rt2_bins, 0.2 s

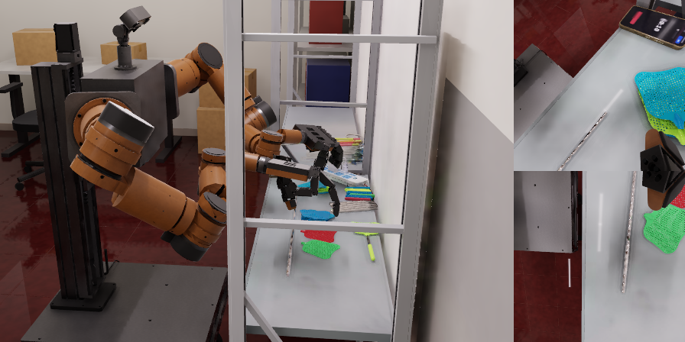R 487 -158 143, -1 0 -100, -77 64 1, 112, tips -94 -58 161, -150 -178 145, -125 -198 142, -37 -90 43, -19 -109 35. L 533 334 89, -17 2 -99, 14 99 0, 118, tips -94 57 161, -154 183 142, -130 204 138, -37 90 43, -19 109 34. Camera 508 -1777 851, -9 93 -34, 100 10 0

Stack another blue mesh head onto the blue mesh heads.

0 128 128 128 128 128 128 65 128 128 128 128 128 128 128 128 128 128 128 128 128 128 128 118 137 121 132 140 135 57 128 128 128 128 128 128 128 128 128 128 128 128 128 128 128
